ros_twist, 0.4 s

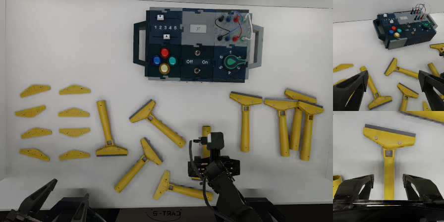R 201 -141 54, -1 0 -100, -2 100 0, 55. L 217 200 359, 75 -36 -56, -35 -93 13, 71. Camera 431 -9 875, -8 1 -100, 0 -100 -1

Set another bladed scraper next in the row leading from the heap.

right_twist: {linear: {x: 0.001, y: 0.001, z: -0.045}, angular: {x: 0.00, y: 0.00, z: 0.00}}
right_gripper: {position: 0.056}
left_twist: {linear: {x: 0.000, y: 0.000, z: 0.000}, angular: {x: 0.00, y: 0.00, z: 0.00}}
left_gripper: {position: 0.071}
